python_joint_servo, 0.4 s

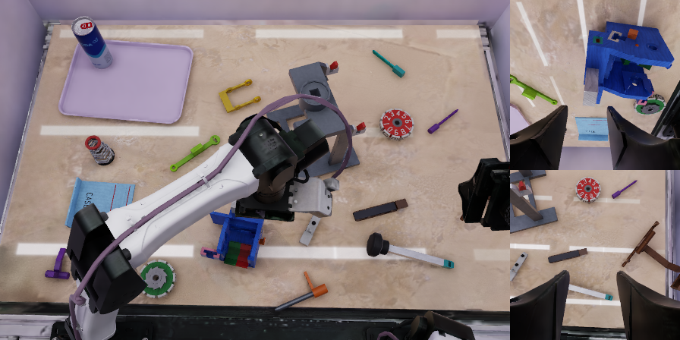R joints -20 49 70 -58 -19 -15, 228 -337 286, 82 5 -57, 6 -100 0, 50. L joints -55 117 112 -82 -2 42, 247 22 143, 6 -1 -100, -100 8 -6, 41. Camera 1 -10 907, 37 3 -93, 2 -100 -2
right.servo_j([-0.347, 0.850, 1.220, -1.011, -0.339, -0.255])
right.gripper.move(0.050)
left.servo_j([-0.955, 2.047, 1.953, -1.431, -0.033, 0.727])
left.gripper.move(0.041)

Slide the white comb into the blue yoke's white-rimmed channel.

left.servo_j([-1.017, 2.098, 2.108, -1.426, -0.098, 0.350])
